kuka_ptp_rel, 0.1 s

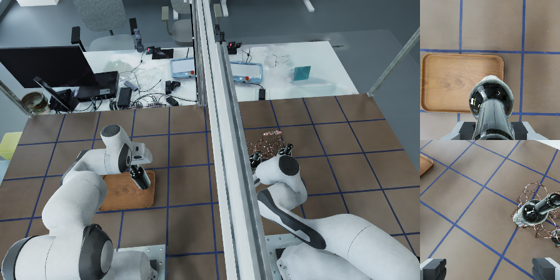R joints 22 -43 10 -167 12 144 35, 312 -186 331, 29 18 -94, 54 -84 0, 77. L joints 1 -15 -3 -145 -1 130 43, 432 363 289, -1 0 -100, 3 -100 0, 30. Camera -87 37 1274, 54 -4 -84, -8 -100 -1

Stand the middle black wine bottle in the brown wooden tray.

R: GRIP(78.0)
L: PTP_REL {A1 1.67, A2 0.38, A3 1.65, A4 -0.01, A5 0.59, A6 0.31, A7 0.76}
L: GRIP(0.0)
